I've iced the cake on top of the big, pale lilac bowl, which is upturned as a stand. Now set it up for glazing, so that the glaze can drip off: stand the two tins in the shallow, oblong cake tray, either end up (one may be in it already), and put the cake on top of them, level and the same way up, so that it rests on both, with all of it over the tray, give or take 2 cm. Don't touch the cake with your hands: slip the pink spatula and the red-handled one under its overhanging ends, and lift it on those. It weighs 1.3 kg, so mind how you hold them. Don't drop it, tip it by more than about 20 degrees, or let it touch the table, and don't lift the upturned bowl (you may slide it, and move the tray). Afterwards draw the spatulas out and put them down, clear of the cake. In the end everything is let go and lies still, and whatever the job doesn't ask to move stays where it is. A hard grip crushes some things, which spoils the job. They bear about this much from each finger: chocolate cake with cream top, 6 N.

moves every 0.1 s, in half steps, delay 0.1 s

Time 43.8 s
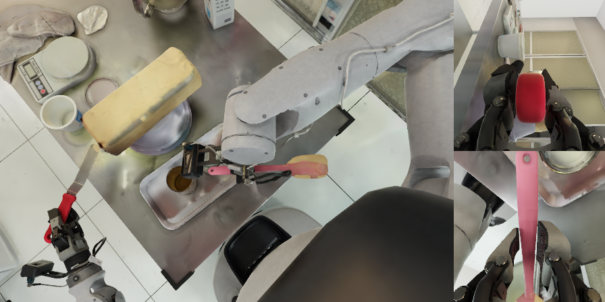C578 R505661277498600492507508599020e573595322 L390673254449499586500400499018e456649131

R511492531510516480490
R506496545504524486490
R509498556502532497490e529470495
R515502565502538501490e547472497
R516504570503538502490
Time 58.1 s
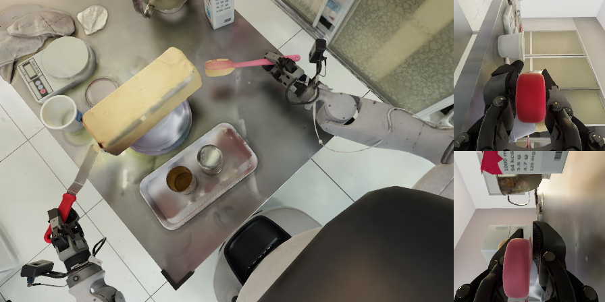C578 R523677362429502571502600499009e630644280 L390673254449499586500400499018e456649131

R477492499
R481492500502504501491
R484494502
R484494499499504502491
R486494500e487520491
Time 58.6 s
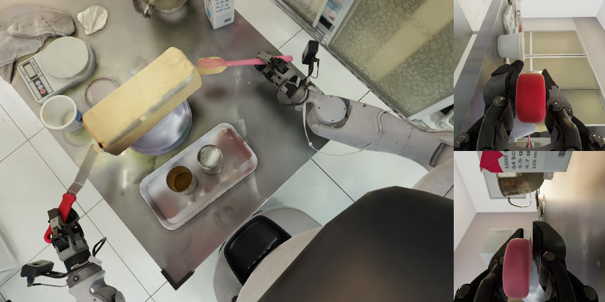C578 R518677362432502573501600499009e627649280 L390673254449499586500400499018e456649131

R484494499502502501491
R492494502
R496496502
hold
hold
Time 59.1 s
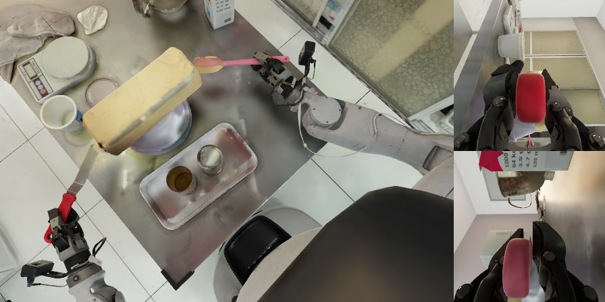C578 R516676362433501574501600499009e625651278 L390673254449499586500400499018e456649131

hold
R494498494 L504500501
R489498488 L509502501
R474498474 L523502515
R464498467 L537502531
R458498463 L544498538
R458496463 L541496539
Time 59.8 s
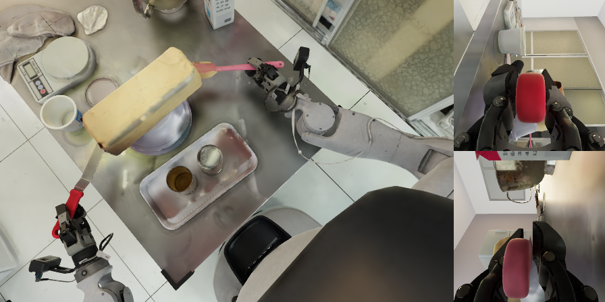C578 R511676357433502574502600499009e622654277 L395673257448500586500400500018e457651132

R458496463e472532477 L541496539
R461496465e473530475 L540496538
R477496477 L525496524
R488490490 L511490512
R492488495499500502491 L506486506
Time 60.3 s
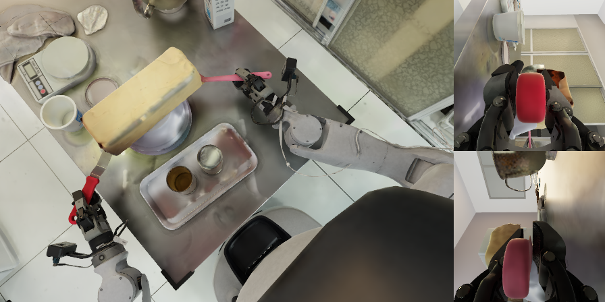C578 R503676350433502574501600499009e617660273 L403673265449500586500400499018e459655136

R493484496499500504491 L506482506506500499490
R497482498 L502482504e509506501
R500482500 L500482500504500498490
R502480501501500503491 L500482500506500499490
R502482501 L500484500
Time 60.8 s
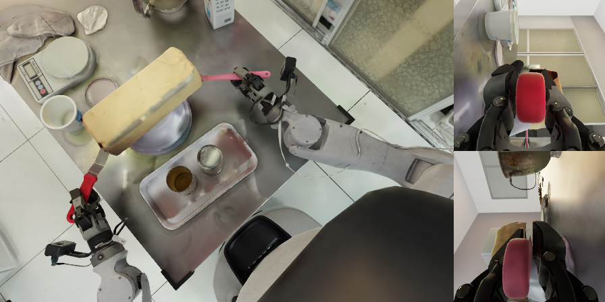C578 R502673349433501574499600499009e617660273 L404669265448498586499400496018e460655136

R502484501501500503491 L502482501506500499490
R501482503 L502478501506500499490
R501480503501502503491 L500476500506500499490
R501474503 L500474500507500500490
R501470503501500506491 L500470500507500500490
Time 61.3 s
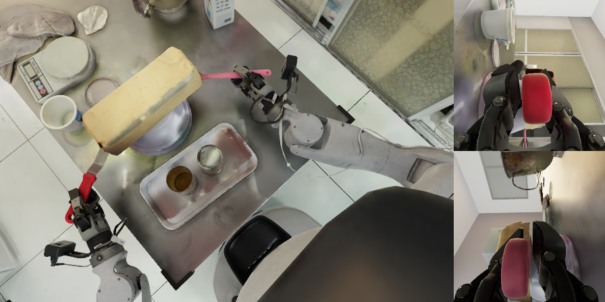C578 R502671349433501574499600498009e618659273 L404668265448497586497400495018e461655136

R501474503501500506491 L499472502507500500490
R502480504 L499476502506500502490
R501484503 L499478502506500502490
R501484503 L499478502506500502490
R499484504 L499478502506500502490
R499484504 L499478502506500502490
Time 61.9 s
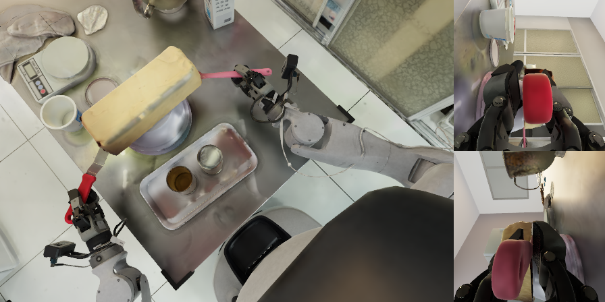C578 R502669349433501574499600497010e618659273 L404667265448497586496400494018e461655136

R501486503 L499482502
R501490503 L499488502
R501494503 L499494502
L499496502
hold
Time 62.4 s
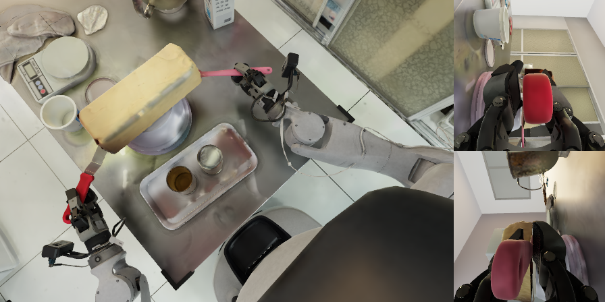C578 R502667349433499574497600498010e618659273 L404665265448495585497400492019e461655135

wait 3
R505500492 L502500494
R510500485 L506500487
R519502474 L514502478500502500490
R525506466500502500491 L519504472
R532506454 L523506465498504499490
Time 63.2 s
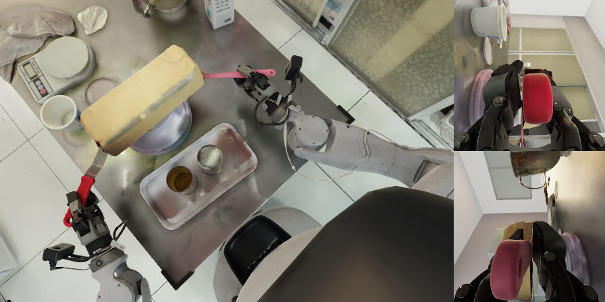C578 R504666346434498575496600499010e621658271 L406663263449493586497400491019e461654133

R538506446498504499491 L527506458
R541506441e537482450 L532506454497504501490
R545508439498504499491e538480446 L533506453
R529510459 L522508469
R530510458 L522508467498502499490
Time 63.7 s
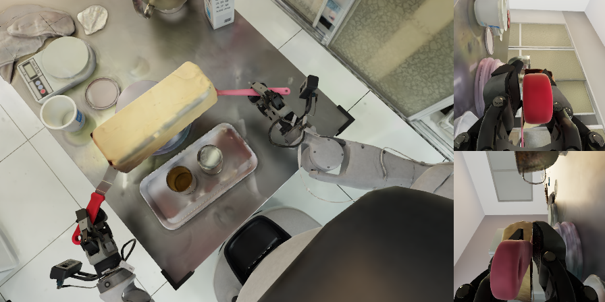C578 R513666333436498577496600499010e629653263 L413663253452493587497400491019e464647123

R538504446498504499491 L527504458498504499490
R529506459 L521506468e518480473
R527510458 L522508469e522482474
R538506446498502499491 L529506459498502499490
R527508458e520480463 L522506469
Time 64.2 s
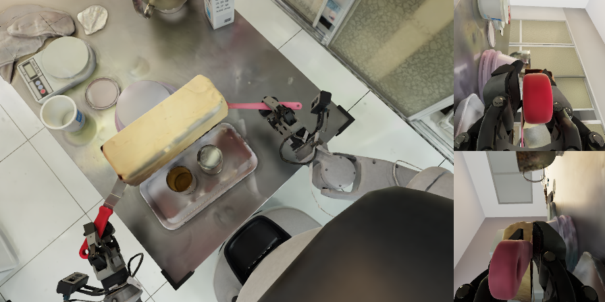C578 R521666323438498578496600499010e635648256 L418663245453493588497400491019e467642116

R528510456497502498491e518478457 L522508469497504501490
R538506446498504499491 L529504459
R527508458 L522506469
R526516460 L521516471497502498490
R533514450498502499491 L526514464498504499490
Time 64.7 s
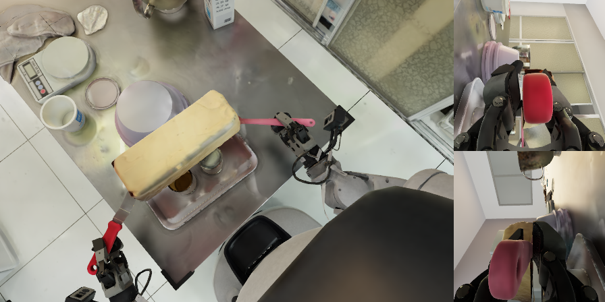C578 R528666313440498580496600499010e640641248 L424664237455493589497400491019e469635110

R535522446 L529518464
R529524452497504498490 L526520467e523480484
R521522464e504484464 L519520474e520488487
R516522472 L515518481498502499490
R510520485 L509518489
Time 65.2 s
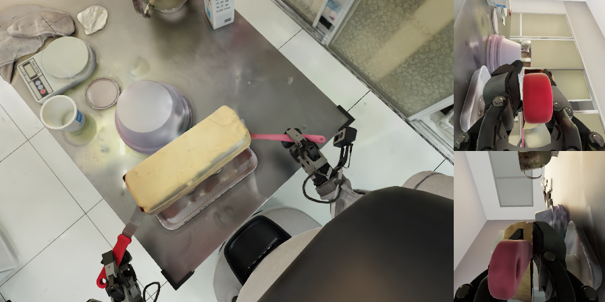C578 R535669304441497581495600500010e642636242 L429666230457493590497400491019e472630107

R504520491 L505520496
R502520494 L504522498
R499520494 L503520499
R499518494 L503518499
R499518494 L503518499
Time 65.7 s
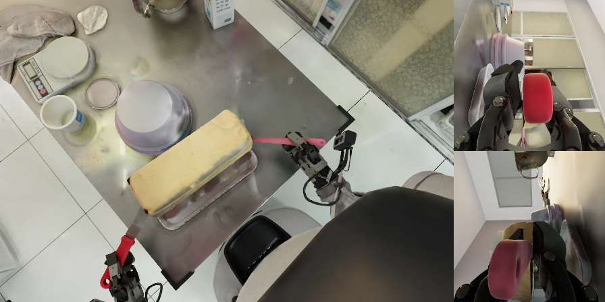C578 R536672303442498581496600500010e642637240 L429669229458493590497400491019e473631107

R499518494 L504518498
R499520494 L504520498
R500522493 L504522498
R500524493 L504524498
R501520491 L504520498
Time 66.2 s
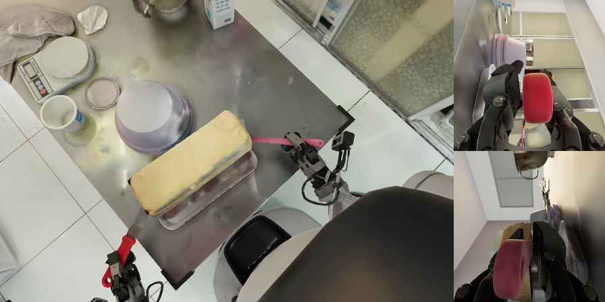C578 R536674303442496581494600500010e641638240 L429672229457492590497401490019e474633108

R501522491 L504522498
R499526490 L506526499
R499524490496498495491 L507526497
R499516490 L507522497495502497490
R499514490e498498489 L507520497495502497490
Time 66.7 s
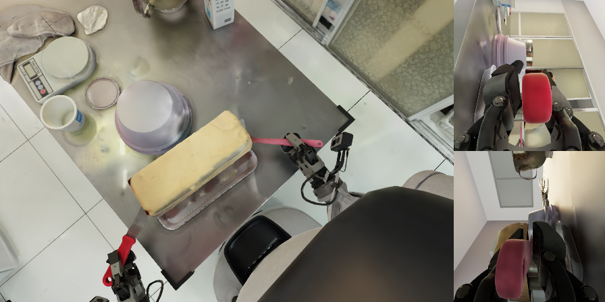C578 R536676304442497581494600500010e640639240 L429673230457491590497401489018e474635109

R499514490e498498489 L507520497494502498490e510502499
R503514492 L507518497494502498490e511502498
R503514492 L505518496494500498490
R502512494 L505516496
R501508496 L504512498
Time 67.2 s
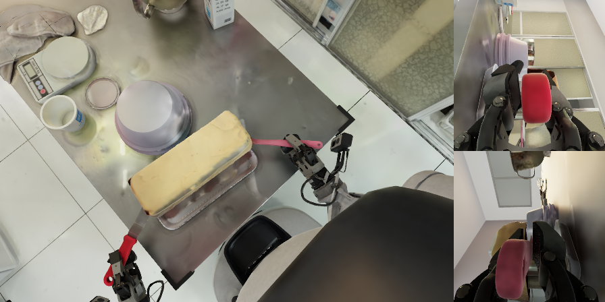C578 R536677303442498581496600499010e640639239 L429674230458492590497401490018e475635108

R499504497 L501508498
L501504498
hold
hold
hold
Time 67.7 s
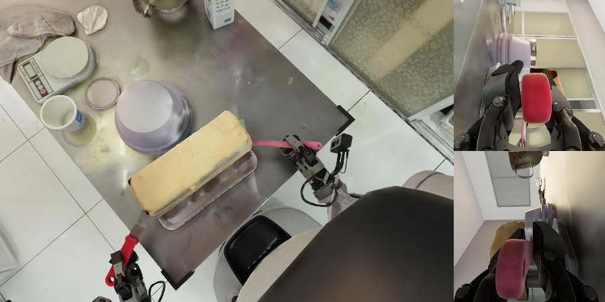C578 R536678302441499581496600499010e640639239 L430675229458494590496400491018e476634108

hold
R496502528 L507502471
R493502555 L514504442
R491494561 L515510441
R497496563497498501491 L525512462493508488490
R503502572490496501491 L534512477490514479490e492450480
R504496563493496500491e506492538 L535506487492514480490e498460484
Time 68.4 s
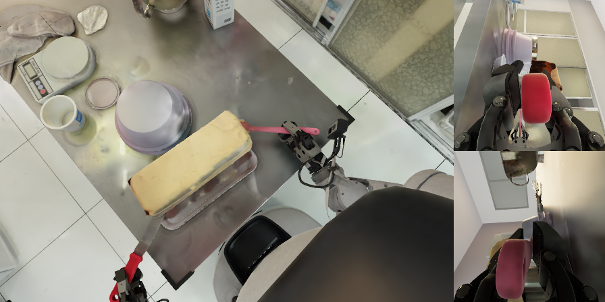C578 R535681315441503581496600493009e640640246 L434677219460498592491401494018e475625104

R500496555485494497491e510482540 L529506493490514479490
R501502558472494499491 L532508499487520472490
R495498554469494499491 L533506505485524471490
R493498548469494496491 L533508507483524472490
R488498540469496496491 L534508510481524474490e462458506
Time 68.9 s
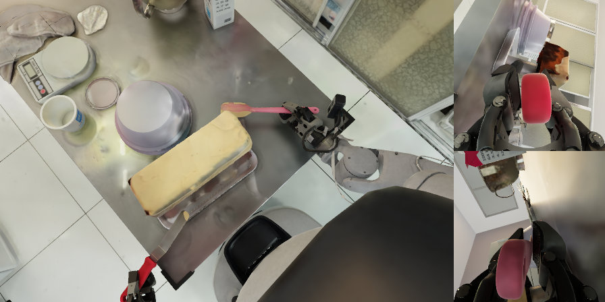C578 R536684328439524575498595469009e643635258 L442679218477516596468406508018e467613102

R488498537469498496491 L535508513480524475490e475470505
R485498533468498498491 L531506515482522476490
R484496535469500499491 L530506520479522477490
R484496535471502497491 L532508521475520479490
R485498533469504496491 L531506525477520480490e482504510
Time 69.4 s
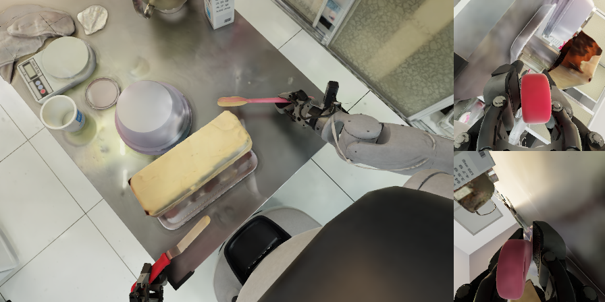C578 R534687335439549562502579439009e642633268 L450683221502538592451420534018e458605105

R484498532471506497491 L530510527473518482490e476512515
R484498532471506497491 L525506531472514484490
R483500530469506499491 L529508533470512488490
R486502529469508499491 L529512533468512491490
R491498521484506499491e486492536 L520506520482508495490
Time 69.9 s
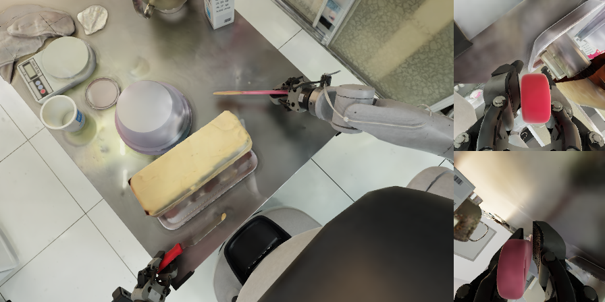C578 R531691340444569546500556417009e638635278 L458688227521560577445442560018e447604112

R492496519486506500491e488490533 L516508515482504498490
R495506511479506499491 L517516514473500497490
R496504517482506498491 L522512514475504498490
R495506511493502500491 L513514506488502500490
R496508509 L504514501
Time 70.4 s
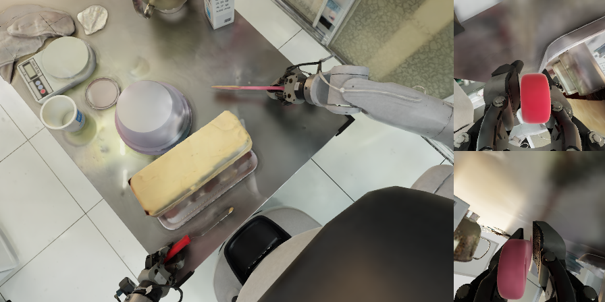C578 R529692343447576537495541409009e634635285 L462691231525573564444456571018e431596128

R499512504 L502518497
R501510503 L501516498e485492526
R499510502 L501514498
R499510502 L502514497
R499508504 L502512497
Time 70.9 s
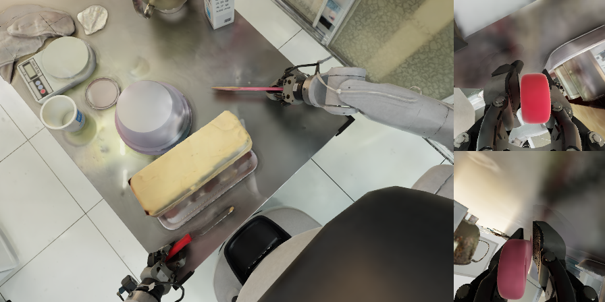C578 R529695343447576537496541409009e633635285 L462694231524573564444456571018e427594134

R501504503 L501508498
hold
hold
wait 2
R501500503500500500514 L500500500500502500514
R501500503500500500514 L500500500500502500514
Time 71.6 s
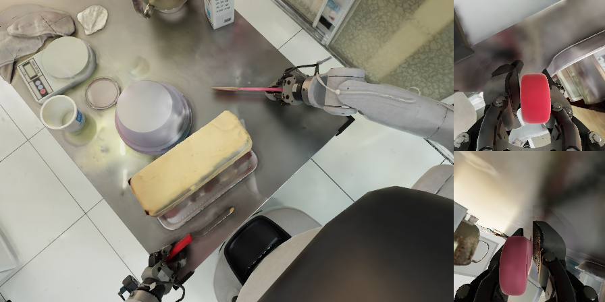C578 R529696343446576537496541409010e633636285 L462695230525573564444457571018e426594136

R499500502500500500511 L499500502500500500512
R498498499
hold
hold
hold
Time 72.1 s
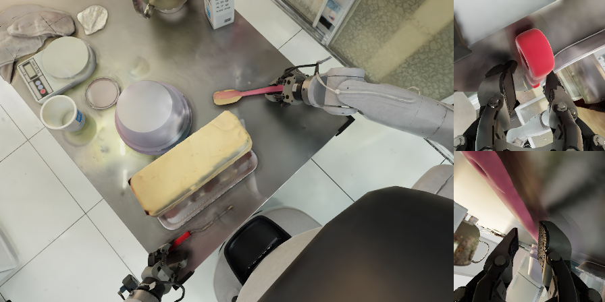C578 R529696344447576537496541409022e633636285 L462695231525573564445457571030e427594135

R508490495500500500507 L497490491500500500507
R514480490500500500507 L495480482500500500507
R520468487500500500515 L486466477500498500514
R526460486498500499512 L480458475503498499511
R532446488500500500523 L466444475507494500519
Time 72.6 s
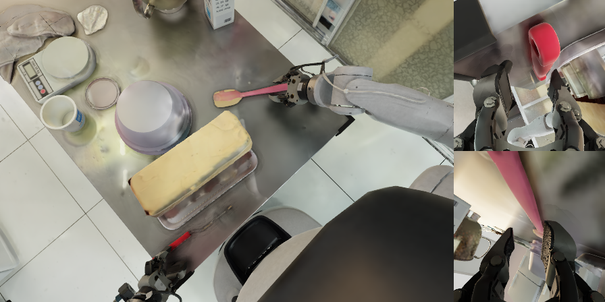C578 R531692342446576537496541409032e635634283 L462693225526575560447459574040e434598123

R534434489500502500518 L460436467507494500514
R537428488500502500527e524486463 L457438455503494502521
R535426490502500501518e522484467 L460440452502496501515
R523458494501500498510 L474462474502498501509
R510488499 L487488494e508488495
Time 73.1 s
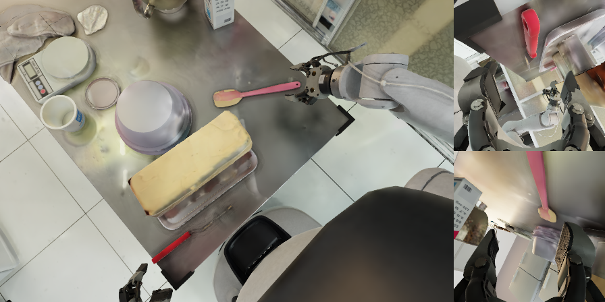C578 R540675339447576537496541409071e641631274 L453678215525574563445458572071e463611103

Le496488499
L504500498
hold
hold
hold
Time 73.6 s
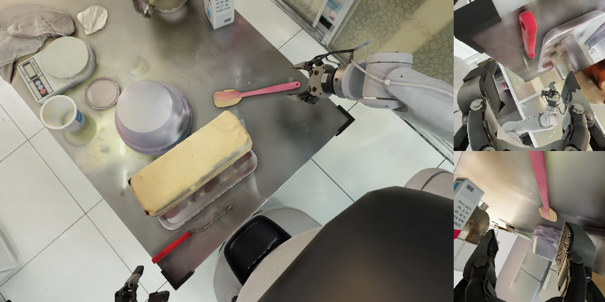C578 R541674339447576537496541409071e641631274 L452678214525574563445457572071e464610103

hold
hold
hold
hold
hold
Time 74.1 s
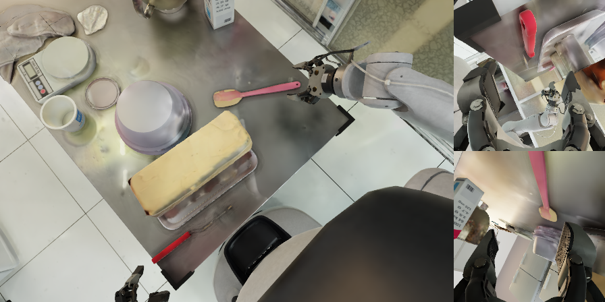C578 R541674339447576537496541409071e641631274 L452677214525573563445457572071e464609103

hold
hold
hold
hold
hold
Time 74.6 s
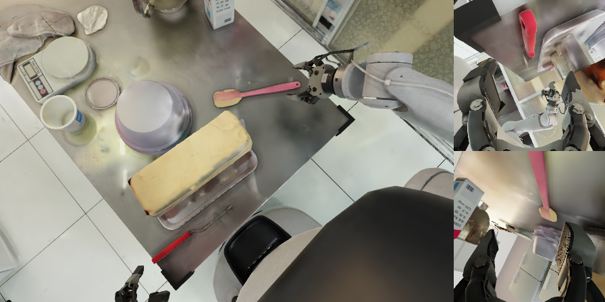C578 R541674339447576537496541409071e641631274 L452677214525573563445457572071e464609103

done
